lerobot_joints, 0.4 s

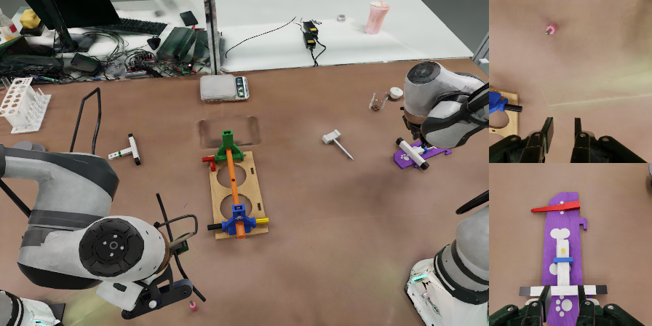R joints 10 -1 -20 -153 -60 151 118, 427 -639 94, 14 -45 -88, -95 -30 0, 34. L joints -69 -21 -20 -157 20 133 64, 87 164 177, 35 7 -93, -25 97 -2, 28. Camera -202 3 857, 62 -6 -79, -10 -99 0
{"right_j1.pos": 9.8, "right_j2.pos": -1.0, "right_j3.pos": -19.6, "right_j4.pos": -152.9, "right_j5.pos": -60.3, "right_j6.pos": 151.0, "right_j7.pos": 118.1, "right_grip.pos": 39, "left_j1.pos": -68.7, "left_j2.pos": -20.9, "left_j3.pos": -20.1, "left_j4.pos": -157.0, "left_j5.pos": 20.1, "left_j6.pos": 133.2, "left_j7.pos": 64.1, "left_grip.pos": 32}

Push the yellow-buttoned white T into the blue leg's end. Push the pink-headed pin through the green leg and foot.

{"right_j1.pos": 9.8, "right_j2.pos": -1.0, "right_j3.pos": -19.6, "right_j4.pos": -152.9, "right_j5.pos": -60.3, "right_j6.pos": 151.0, "right_j7.pos": 118.1, "right_grip.pos": 39, "left_j1.pos": -74.8, "left_j2.pos": -19.4, "left_j3.pos": -20.1, "left_j4.pos": -156.7, "left_j5.pos": 15.9, "left_j6.pos": 137.4, "left_j7.pos": 74.6, "left_grip.pos": 31}
